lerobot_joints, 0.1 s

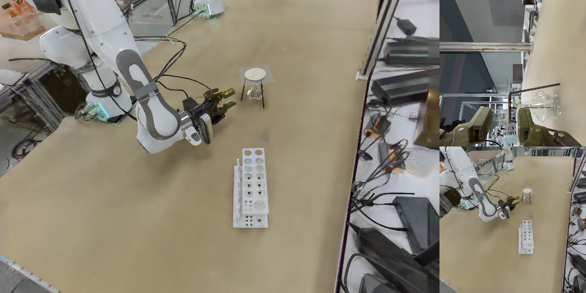R joints -25 32 3 -133 98 94 -76, 547 83 126, 51 86 0, 0 0 -100, 32. Camera 884 -595 724, -35 56 -75, 90 41 -12
{"j1.pos": -24.7, "j2.pos": 32.3, "j3.pos": 2.8, "j4.pos": -133.3, "j5.pos": 97.7, "j6.pos": 93.6, "j7.pos": -75.6, "grip.pos": 51}

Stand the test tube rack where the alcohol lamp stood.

{"j1.pos": -26.5, "j2.pos": 33.9, "j3.pos": 0.9, "j4.pos": -130.3, "j5.pos": 95.1, "j6.pos": 92.1, "j7.pos": -73.9, "grip.pos": 50}
